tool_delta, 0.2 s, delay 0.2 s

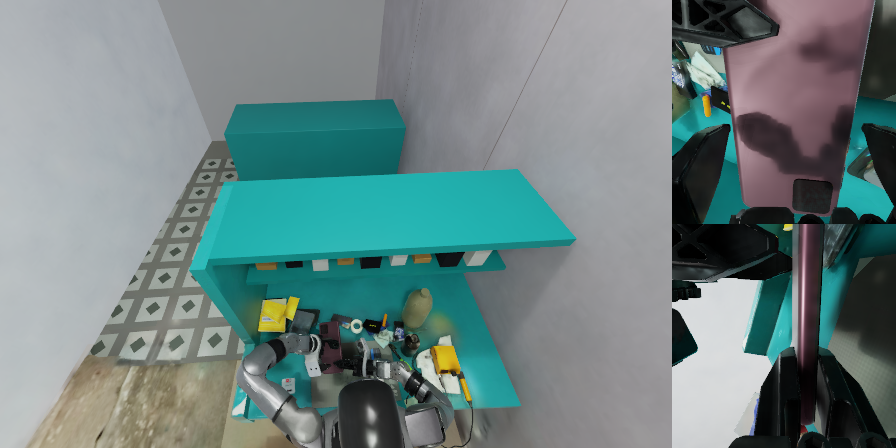R -3 1037 276, -94 28 18, 32 89 31, 9. L -37 1012 324, 44 87 23, -89 44 6, 80. Camera 1131, 0 74 67, 100 1 0

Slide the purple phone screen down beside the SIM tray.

R500500500500500500491 L497497504500500501501
